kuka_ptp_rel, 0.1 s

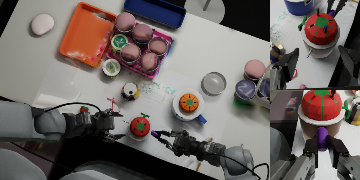R joints -68 62 3 75 -2 20 -58, 249 -1 90, 2 88 -48, 100 -2 0, 18. L joints 36 -21 65 -109 -37 -1 -4, 230 122 139, 30 -60 -74, -87 -48 3, 63. Camera 141 41 1317, 19 7 -98, 36 -93 0

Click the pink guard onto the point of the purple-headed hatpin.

R: GRIP(0.0)
L: PTP_REL {A1 -0.70, A2 0.06, A3 0.07, A4 3.00, A5 1.25, A6 -3.36, A7 4.35}
L: GRIP(41.5)
